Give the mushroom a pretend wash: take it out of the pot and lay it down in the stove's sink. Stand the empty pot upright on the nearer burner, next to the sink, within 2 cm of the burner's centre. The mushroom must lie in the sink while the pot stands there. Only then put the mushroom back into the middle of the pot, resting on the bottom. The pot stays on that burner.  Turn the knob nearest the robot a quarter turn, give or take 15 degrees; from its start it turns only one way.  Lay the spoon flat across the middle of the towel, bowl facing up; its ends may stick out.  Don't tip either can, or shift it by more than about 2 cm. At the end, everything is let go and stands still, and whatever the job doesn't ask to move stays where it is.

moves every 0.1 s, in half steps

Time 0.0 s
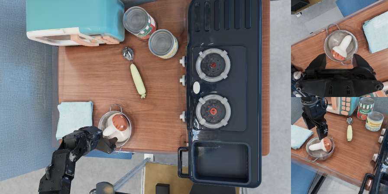C607 R426661224502600508409498541052

R493508506497516501483
R483516512495528502483
R482522510495532502491
R484520510497532503500
R486520507496530505500
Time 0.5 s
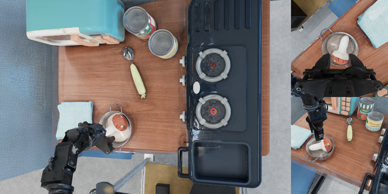C607 R425665225501600503425499566036

R491518505497524503500
R493514506499518502500
R497512503499516502500
R496514500497514501500
R498514499497514501500
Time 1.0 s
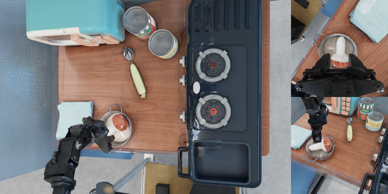C607 R424668226499600502440498580036

R498514499497514501500
R498508499497508501500
R496506498
hold
hold
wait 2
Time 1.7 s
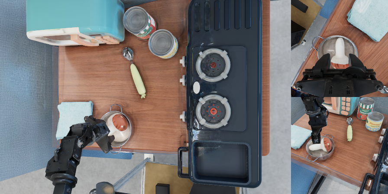C607 R424670226498600501444498583036

hold
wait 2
R496520498500498500500
R494540495500496500500
R497550492
R499550493
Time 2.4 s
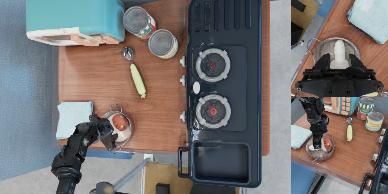C607 R424677226498600502445497583036

R498540495
R498530495
R497516497498498499473
R499504497500498500473
R499500497500496500486
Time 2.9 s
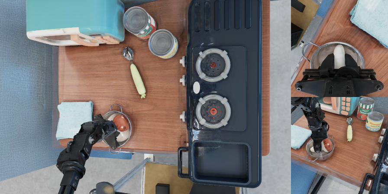C607 R424682226498600501445498583019

R499500497500498500491
R499500497500498500491
R498500499500498500491
R500468504
R505438509
R510430507
R512432508504496500490
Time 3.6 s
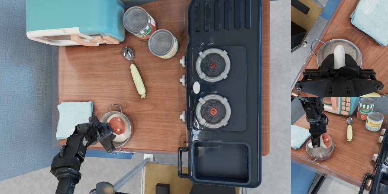C607 R424674224498600498444501583018

R512458503
R506482507
R503494503
R503494503
R503494503
R503494503
R503494503
R503494503
R503494503
R503494503
R503494503
R503494503
R503494503
R525492494501498498490
R544488485501500498490
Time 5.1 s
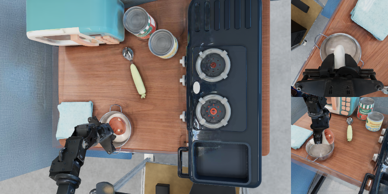C607 R427670225498600501444498583018

R561482482501504498490
R571480480
R572480482501504498490
R571480484501506498490
R573478485499506497490
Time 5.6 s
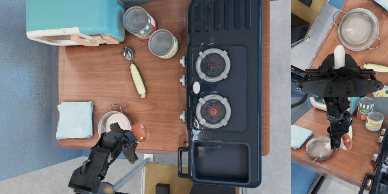C607 R444665222498600502448497585018

R574478488499504497490
R547484493
R549490489500502496490
R565492484500502496490
R577492480500504496490
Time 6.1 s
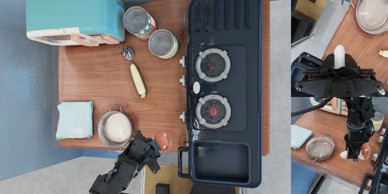C607 R458664218499600502451498587018

R550494488
R549492489500502496490
R564490485500500496490
R577492480499504497490
R551494486
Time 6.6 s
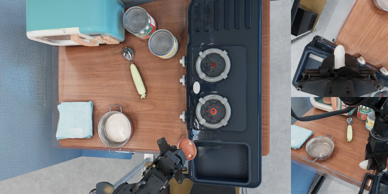C607 R472662215501600503454497589018

R549494485497504497490
R563494483
R576494478497502497490
R549494485
R544510485
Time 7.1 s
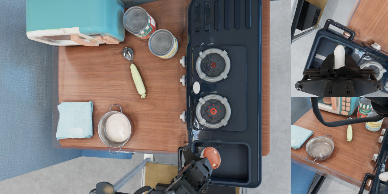C607 R484662212502600503456498590018

R558524485498498499490
R557526487
R533532491
R511538494
R503536495
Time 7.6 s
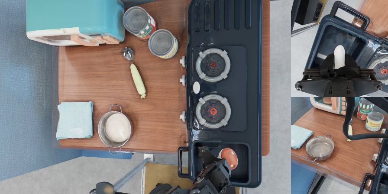C607 R493670210503600503457498590018

R501530494
R499526493
R499520493
R500514496
R501514498
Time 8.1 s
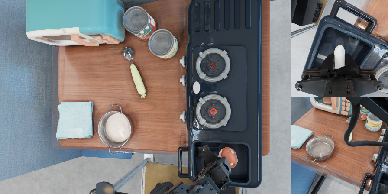C607 R493675210503600503457499590018

R499516497
R499516497
R498516499
R498508499
R499504497498498499517
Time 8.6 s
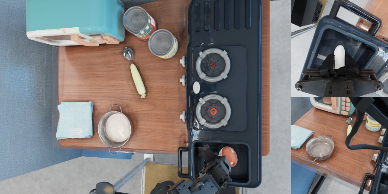C607 R493678210503600503457499590020

R501500498498498499517
R499500497498498499512
hold
hold
hold
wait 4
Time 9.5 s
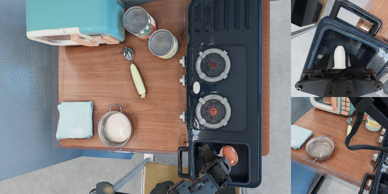C607 R493678209503600502457499590033

hold
hold
R504472500
R510444498
R488422508
R467410518
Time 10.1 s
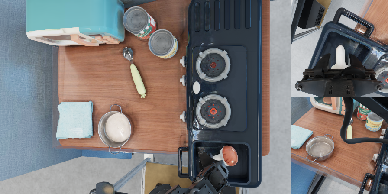C607 R490669208500600500457500590033

R446444521503490499493
R436480524504482500493
R428498518503480503500
R449500510501488503500
R450500512503488503500
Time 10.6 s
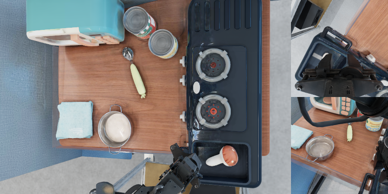C607 R477664212502600501445500583027

R436500515503484503500
R425500519502480505500
R425500520504480506500
R424500518504480506500
R424500516505480504500
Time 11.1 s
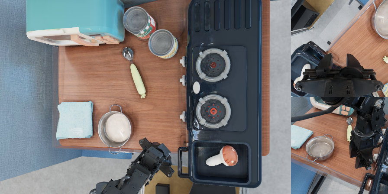C607 R460665216498600502431498572027

R424500518505480504500
R423500520504480506500
R424500518504480506500
R433512516504480506500
R446522512502482505500
